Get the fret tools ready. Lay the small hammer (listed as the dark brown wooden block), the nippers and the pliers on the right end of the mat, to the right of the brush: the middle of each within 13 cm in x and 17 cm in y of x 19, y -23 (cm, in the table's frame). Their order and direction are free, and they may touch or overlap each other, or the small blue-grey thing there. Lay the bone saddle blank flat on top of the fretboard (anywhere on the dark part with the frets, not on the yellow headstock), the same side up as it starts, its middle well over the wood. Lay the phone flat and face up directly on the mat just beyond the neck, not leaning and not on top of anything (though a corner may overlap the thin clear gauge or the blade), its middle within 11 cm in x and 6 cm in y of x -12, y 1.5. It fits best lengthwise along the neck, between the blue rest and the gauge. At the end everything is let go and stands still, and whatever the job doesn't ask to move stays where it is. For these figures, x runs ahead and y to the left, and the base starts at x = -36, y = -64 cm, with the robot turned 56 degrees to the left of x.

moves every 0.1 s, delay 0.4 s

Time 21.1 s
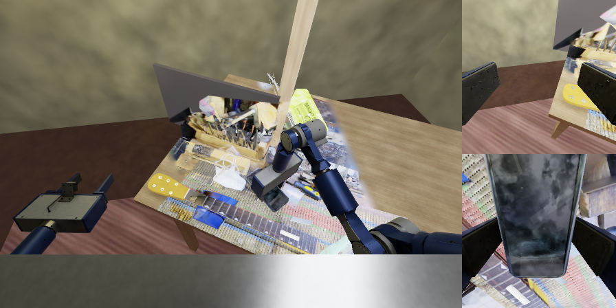C553 R536679341500600506571496571074e578620282 L403641334499539592600502500086e401624192 E500552

R502519495499493500490
R501522498
R500518499
R500512500
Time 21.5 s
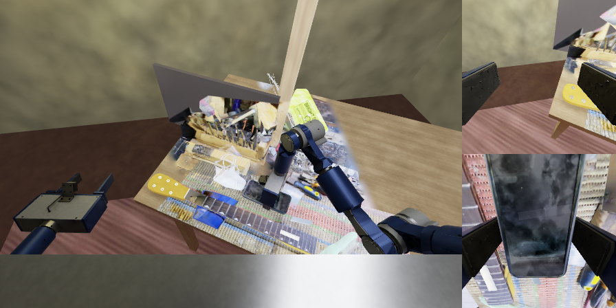C553 R536683338500600501541499591074e582619284 L403641334499539592600502500086e401624192 E500552

R500506500500500500514
R500502500500500500509
hold
hold
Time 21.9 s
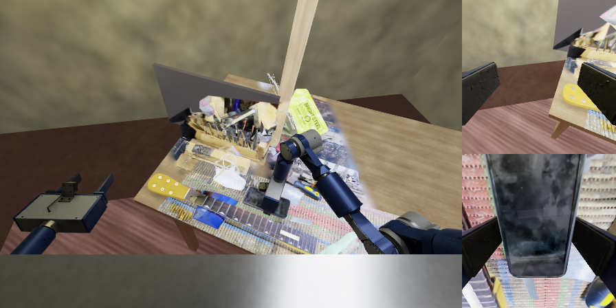C553 R537691337500600500539500592074e583620282 L403641334499539592600502500086e401624192 E500552

hold
hold
R500488500
R500476500
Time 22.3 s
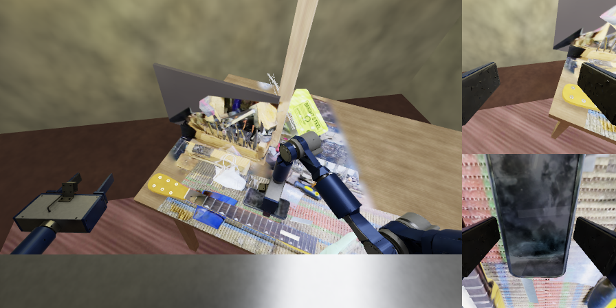C553 R537691337500600500539500592084e583620283 L403641334499539592600502500086e401624192 E500552

R507473507500502500460
R514474514500505500460
R526484527500509500474
R537494537500511500487
R539497538500511499494
R536497535500511500500
